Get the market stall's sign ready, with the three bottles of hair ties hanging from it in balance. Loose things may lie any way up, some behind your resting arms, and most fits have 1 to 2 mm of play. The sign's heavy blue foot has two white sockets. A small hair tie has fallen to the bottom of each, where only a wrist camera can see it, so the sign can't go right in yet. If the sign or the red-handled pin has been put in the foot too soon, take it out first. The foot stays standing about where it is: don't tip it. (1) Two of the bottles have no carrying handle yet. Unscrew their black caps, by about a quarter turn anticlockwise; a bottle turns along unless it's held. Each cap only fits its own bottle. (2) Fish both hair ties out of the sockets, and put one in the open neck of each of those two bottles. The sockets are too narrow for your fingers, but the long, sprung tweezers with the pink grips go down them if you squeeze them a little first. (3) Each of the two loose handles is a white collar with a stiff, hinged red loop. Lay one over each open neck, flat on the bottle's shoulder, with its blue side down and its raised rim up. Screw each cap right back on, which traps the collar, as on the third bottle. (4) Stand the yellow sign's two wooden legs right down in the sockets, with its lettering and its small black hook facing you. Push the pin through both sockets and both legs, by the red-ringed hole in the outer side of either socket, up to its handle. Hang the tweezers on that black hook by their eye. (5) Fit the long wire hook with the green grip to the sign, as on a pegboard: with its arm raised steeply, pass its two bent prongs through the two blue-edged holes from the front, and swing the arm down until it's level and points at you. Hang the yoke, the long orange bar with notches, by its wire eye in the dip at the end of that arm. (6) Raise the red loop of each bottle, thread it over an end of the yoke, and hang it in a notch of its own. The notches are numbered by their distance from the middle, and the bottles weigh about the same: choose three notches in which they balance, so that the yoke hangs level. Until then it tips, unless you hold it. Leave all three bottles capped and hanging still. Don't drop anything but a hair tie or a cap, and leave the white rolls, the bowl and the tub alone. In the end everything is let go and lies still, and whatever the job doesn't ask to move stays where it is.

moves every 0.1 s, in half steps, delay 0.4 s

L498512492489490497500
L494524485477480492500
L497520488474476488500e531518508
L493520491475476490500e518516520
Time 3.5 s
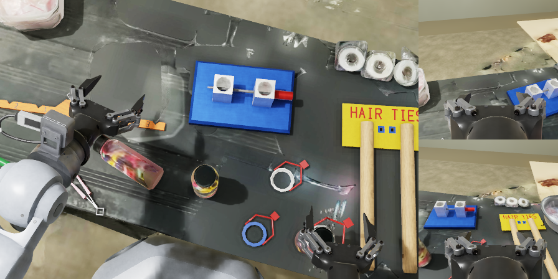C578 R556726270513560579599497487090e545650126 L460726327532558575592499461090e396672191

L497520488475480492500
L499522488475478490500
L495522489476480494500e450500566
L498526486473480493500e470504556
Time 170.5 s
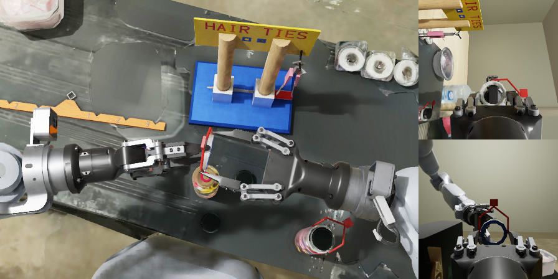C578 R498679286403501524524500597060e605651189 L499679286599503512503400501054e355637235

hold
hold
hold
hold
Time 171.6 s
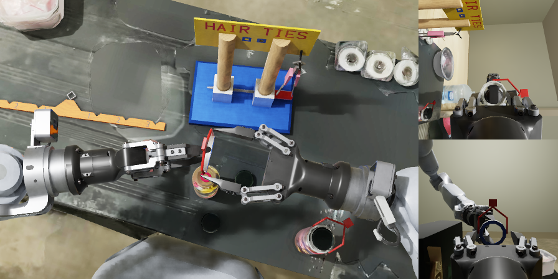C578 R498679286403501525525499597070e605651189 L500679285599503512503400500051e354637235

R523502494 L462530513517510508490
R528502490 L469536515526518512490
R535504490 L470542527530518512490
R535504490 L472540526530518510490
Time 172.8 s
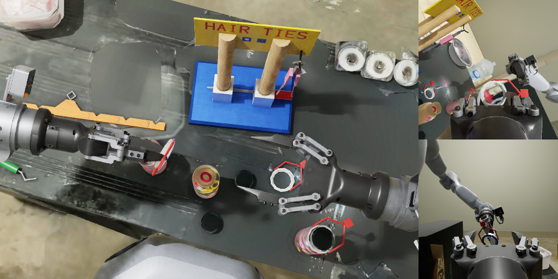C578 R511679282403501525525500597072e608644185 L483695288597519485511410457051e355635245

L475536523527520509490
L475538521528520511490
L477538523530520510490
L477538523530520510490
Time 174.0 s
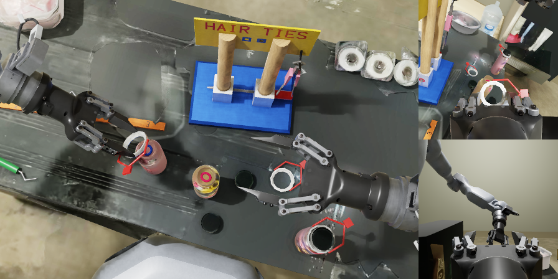C578 R511679282403501525525500597072e608644185 L467721297577556469495456410051e361638257

L489518511518512505490
L491516511516510504490
L485522512518512505490
L485520514518512505490
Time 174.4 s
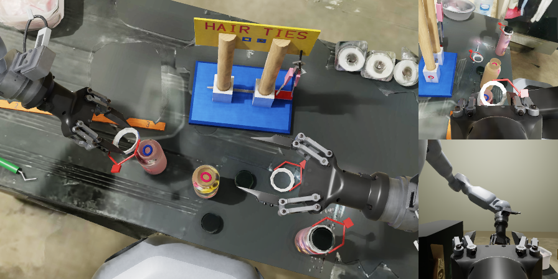C578 R511679282403501525525500597072e608644185 L462730301566569471482478404051e362638259

L492510510511506503490
L494506508509506502490
L492510508509506504490
L492510510509506504490
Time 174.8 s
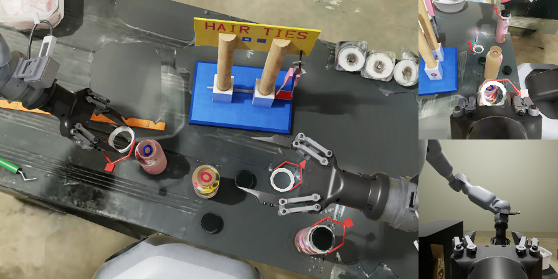C578 R511679282403501525525500597072e608644185 L459735302561575475474489404051e362638259

L492508510509506504490
L494508510511506503490
L494508508511506501490
L495506505506504500490
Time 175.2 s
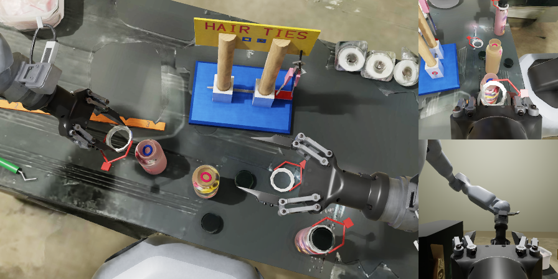C578 R511679282403501525525500597072e608644185 L457737303558578477470494405051e362638260

L495504504
L497502503
L497500503
hold
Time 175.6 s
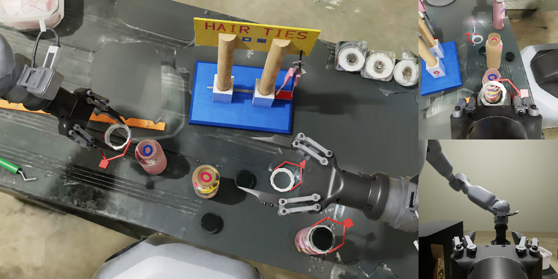C578 R511679282403501525525500597072e608644185 L456739305555581480466500406051e362637260

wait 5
L519502495495500491490
L534502489491500484490
L536504486491500484490
L519502495496500493490
L515502496496500493490
L519498495495500491490
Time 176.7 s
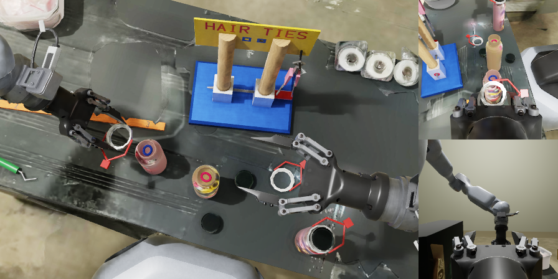C578 R511679282403501525525500597072e608644185 L458739304559578479465500406051e363638260

L519500495496500493490
L517500495498500492490
L517500495498500492490
L513502496496500493490
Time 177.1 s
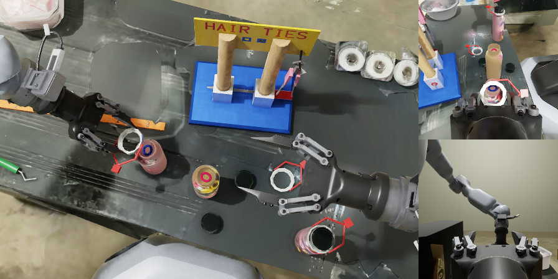C578 R511679282403501525525500597072e608644185 L463740302564573476465500406051e365641260

L515498496496500493490
L510500497
L506500498
L504498501
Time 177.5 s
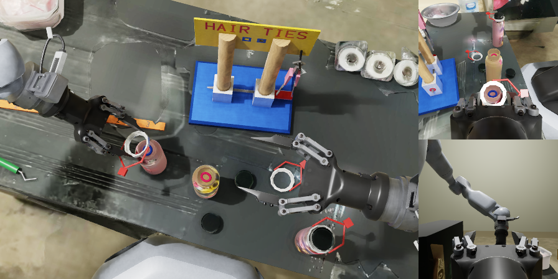C578 R511679282403501525525500597072e608644185 L466740301567569474465499406051e366643260

hold
hold
hold
hold
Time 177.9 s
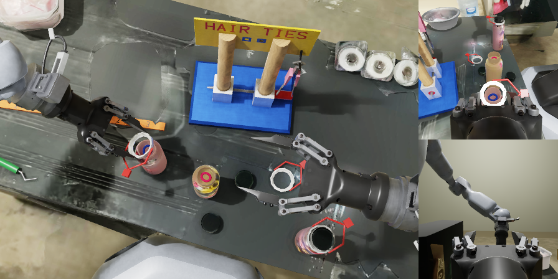C578 R511679282403501525525500597072e608644185 L468740301569567473465499406051e367645260

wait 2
L500498500
L500504500
L499510498
L501512498
L499514498
L499516496
L499516496
L505510495501500504490
L509506493502500508490
L512500490504502507490
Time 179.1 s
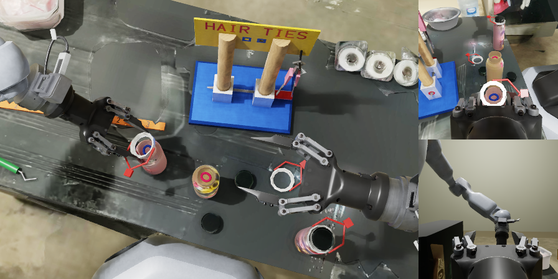C578 R511679282403501525525500597072e608644185 L468742301570567473465499406051e368646260

L512498492504502507490
L509500495506500513490
L506502498509500518490
L505500496509502518490
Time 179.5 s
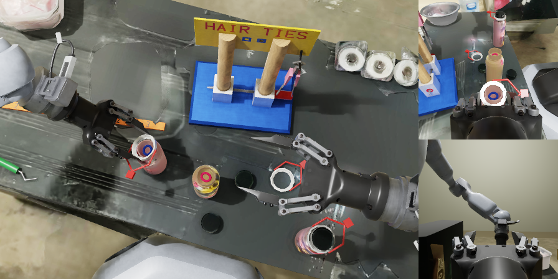C578 R511679282403501525525500597072e608644185 L469744300567569474465498406051e368646260

L505498496509502518490
L504500499510502520490
L506500498509502518490
L508500498509502518490
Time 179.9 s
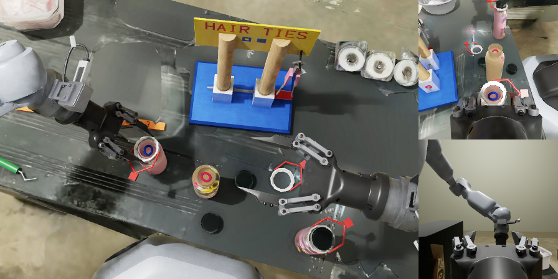C578 R511679282403501525525500597072e608644185 L470745300559577477466499406051e368646261

L507500496507502519490
L509498495507504519490
L507500496509504518490
L503502497505502511490
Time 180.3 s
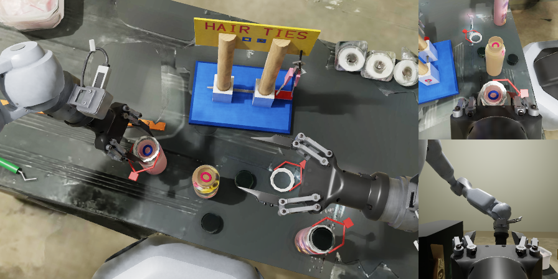C578 R511679282403501525525500597072e608644185 L470746300547587483466499406051e369645263

L499506498
L494512502
L496516501
L500518500
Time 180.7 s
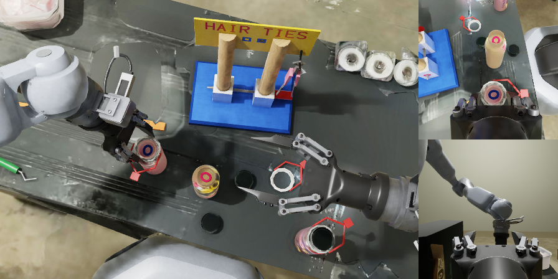C578 R511679282403501525525500597072e608644185 L470746300535593487466500406051e371646266

L499518498
L500500500
L500500500
hold
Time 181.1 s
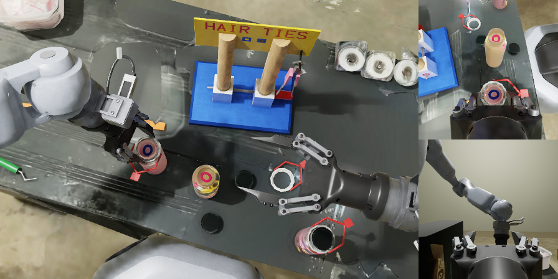C578 R511679282403501525525500597072e608644185 L470748300534593487465500406051e372647266

hold
hold
hold
L498502501500500500514
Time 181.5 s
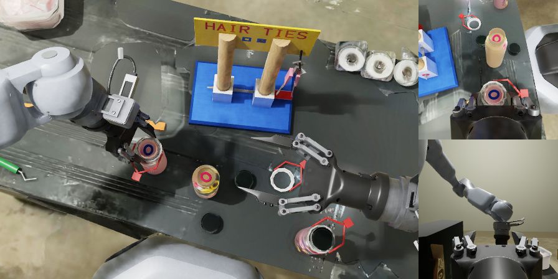C578 R511679282403501525525500597072e608644185 L470748300534593487466499406051e372647266

L498502501500500500513
L498502501500500500511
L499500498
hold
hold
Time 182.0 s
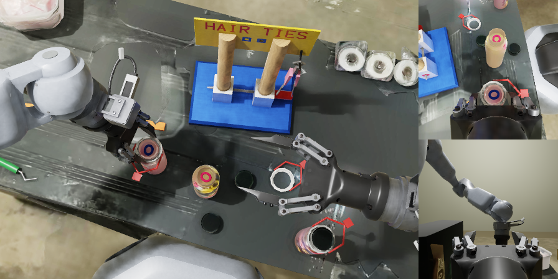C578 R511679282403501525525500597072e608644185 L470748300534593487465499406056e373647266

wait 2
L500498500
R503530503495504491500 L500482500
R507560504490506480500 L500466500
R506564500488506480500 L503462503
R506560500489506482500 L505458505
R506568500488508478500 L503456503
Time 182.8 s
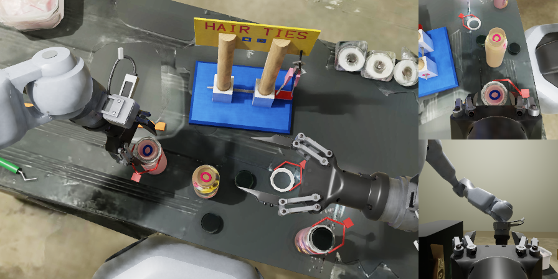C578 R511680282403502525525500597072e608644185 L470748300534593487465499406063e372647266

R506562500490506480500 L504458505
R504558499491506482500 L504476505
R505566503488508478500 L503490503
R502560499490506480500 L502496501
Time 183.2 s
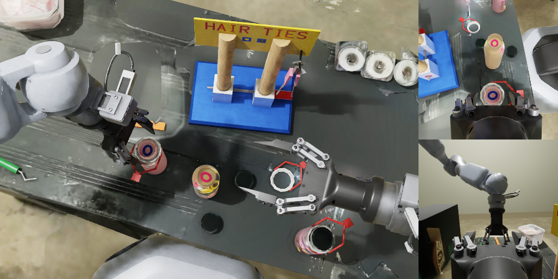C578 R513694284406518530531503595072e609643184 L470741300534593487465499406063e371644266

R502558501491504482500e491514498 L502496501
R505564503490506480500e490518501 L501496502
R505558505491508482500 L501498502
R505560503490506480496
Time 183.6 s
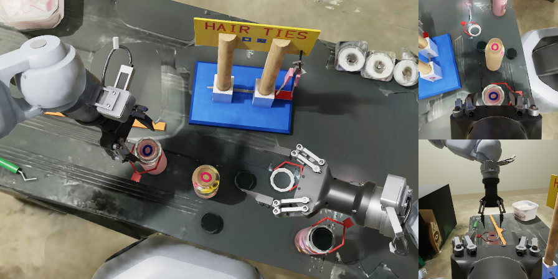C578 R515707284412535533537505593072e609643184 L470738300534593487465499406063e370643267

R503566503490506478500
R501556504491506482500
R502558501491506482500
R507566504490508478500
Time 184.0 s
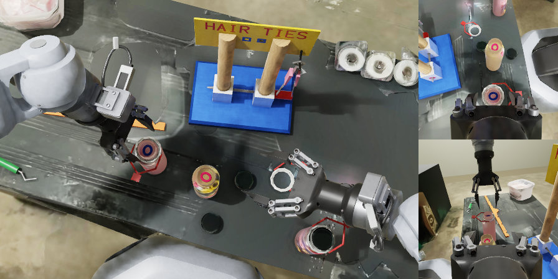C578 R517721285420550534542505591072e607646185 L470737300534593487465499406063e370643267

R505560503490508480500
R505560505491506482500
R507568504488506478500
R507562504490506480500
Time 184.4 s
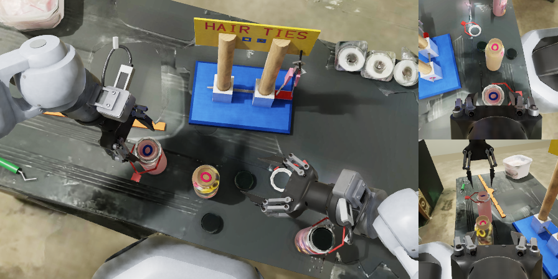C578 R518734286431564533547505588069e605649187 L470737300534593487465499406063e370643267

R505560505491506482500e473534516
R509566504490508480500e472536518
R505558505491508482500
R504536499493504489500
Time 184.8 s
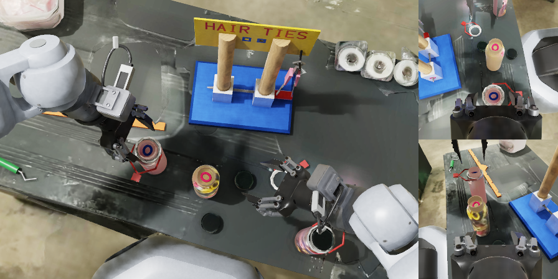C578 R520747287443576531552504585069e602655191 L470737300534593487465500406063e370643267

R503526503495502491500
R509532504495504489500
R503530503495504491500
R504526501495502491500
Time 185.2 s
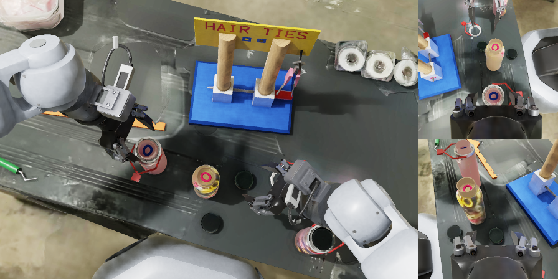C578 R521759287455584528557503582069e597661194 L470737300534593487465500406063e370643267

R502520501498502492500
R502516501498502494500
R504516499e500500515
R504516499496502495500e500498516
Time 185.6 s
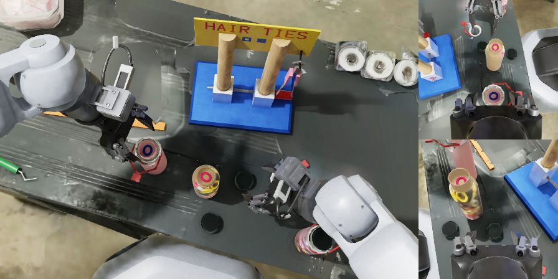C578 R522765288461588526559502581069e594664197 L470737300534593487465499406063e370643267

R505514503498502492500
R501510502
R500506500
R504502499
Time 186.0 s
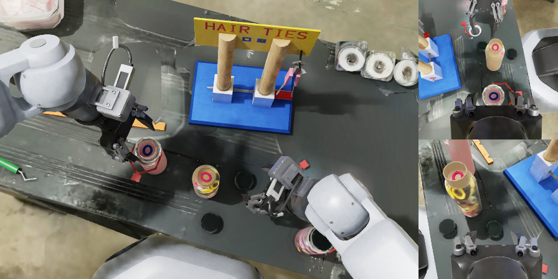C578 R522768288464590526560501580069e593665198 L470737300534593487465499406063e370643267

hold
hold
R493518506500500500488
R488530510500500500488
